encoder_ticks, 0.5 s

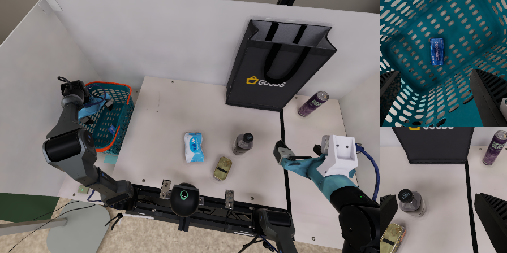R joints 1 41 -66 1 71 1, 204 -276 463, 76 4 -65, 4 -100 -2, 94. L joints 30 104 -78 4 59 -24, 324 501 219, 12 15 -98, 80 -59 1, 82. Camera 1 15 947, 41 7 -91, 16 -99 0
2054,2511,1297,2060,2851,2064,94,2386,3228,1156,2095,2719,1770,82

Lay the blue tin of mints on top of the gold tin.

2054,2511,1297,2060,2851,2064,94,2393,3301,1239,2108,2570,1742,82
